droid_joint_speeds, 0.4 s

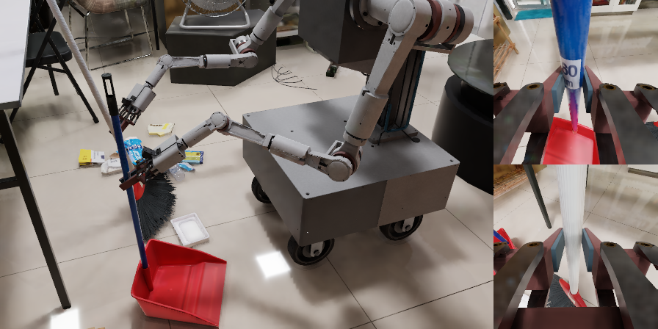R joints 121 -74 -99 -67 48 49 -36, 755 -270 414, 71 39 -59, 48 -88 -1, 21. L joints -103 -95 136 -85 37 55 -52, 761 113 459, 85 -10 -52, -12 -99 -1, 19. Torso joints 182. Base. Camera 779 1176 1209, -28 -78 -56, -94 34 0

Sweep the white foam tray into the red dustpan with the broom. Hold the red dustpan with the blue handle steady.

[-0.17, -0.07, 0.01, -0.36, -0.44, 0.03, 0.36, 1.00, 0.07, -0.03, 0.01, -0.06, 0.17, 0.17, -0.14, 1.00, 0.000, 0.000, 0.000, 0.000]
